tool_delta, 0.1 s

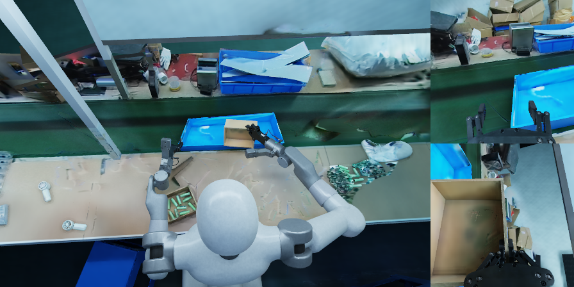R 169 1123 700, -65 18 74, -1 -97 23, 5. L -217 1184 660, 8 25 96, 100 1 -9, 70. Camera 1332, 0 88 48, 100 0 0

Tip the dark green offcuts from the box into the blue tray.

R505491485512501514495
